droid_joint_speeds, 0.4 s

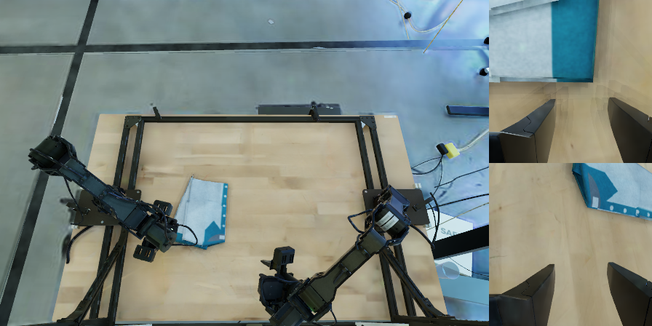R joints 43 130 103 -55 47 36, -213 -32 96, 48 55 -68, 86 -14 49, 38. L joints -33 73 30 -43 -3 -19, -97 309 26, -1 -8 -100, -97 26 -1, 38. Camera -298 38 1049, 41 -1 -91, -1 -100 1

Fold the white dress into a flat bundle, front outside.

[0.00, 0.00, 0.00, 0.00, 0.00, 0.00, 0.52, -0.04, 0.03, -0.02, 0.06, 0.00, -0.01, 0.52]
